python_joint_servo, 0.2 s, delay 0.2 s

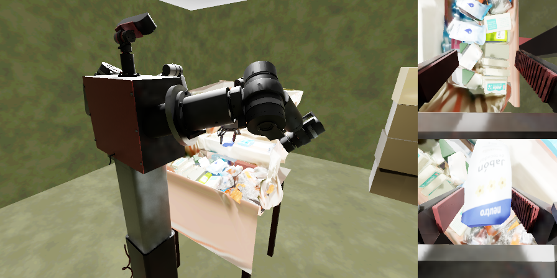R joints -42 73 71 -109 47 104 17, 449 -33 101, 28 34 -90, 78 -63 0, 61. L joints 25 60 -57 -104 -81 99 3, 392 156 143, -1 -36 -93, -100 -5 3, 77. Camera -430 -635 506, 72 60 -34, 64 -77 0
right.servo_j([-0.726, 1.279, 1.241, -1.902, 0.814, 1.821, 0.289])
right.gripper.move(0.061)
left.servo_j([0.432, 1.055, -0.989, -1.822, -1.406, 1.721, 0.051])
left.gripper.move(0.077)

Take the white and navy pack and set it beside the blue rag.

right.servo_j([-0.665, 1.350, 1.218, -1.840, 0.557, 1.932, 0.624])
right.gripper.move(0.054)
left.servo_j([0.446, 1.054, -1.005, -1.834, -1.399, 1.741, 0.032])
left.gripper.move(0.078)
